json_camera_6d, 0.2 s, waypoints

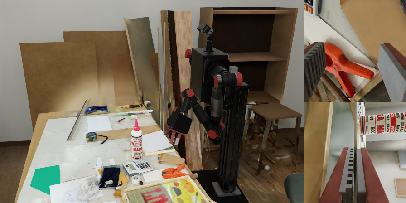R 87 214 1779, -52 40 -75, -15 -91 -39, 2. L 122 227 1533, -32 94 -13, 64 31 70, 40. Camera 849, 0 -94 -34
{"right": {"position": [0.087, 0.214, 1.779], "rotation": [0.839, 0.089, -0.537, -0.151, -0.910, -0.386], "gripper": 0.002}, "left": {"position": [0.122, 0.227, 1.533], "rotation": [-0.697, -0.140, 0.703, 0.642, 0.314, 0.699], "gripper": 0.040}}

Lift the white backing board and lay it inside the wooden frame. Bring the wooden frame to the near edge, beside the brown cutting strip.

{"right": {"position": [0.086, 0.216, 1.778], "rotation": [0.839, 0.087, -0.538, -0.152, -0.911, -0.384], "gripper": 0.000}, "left": {"position": [0.122, 0.227, 1.533], "rotation": [-0.697, -0.140, 0.704, 0.642, 0.315, 0.699], "gripper": 0.040}}
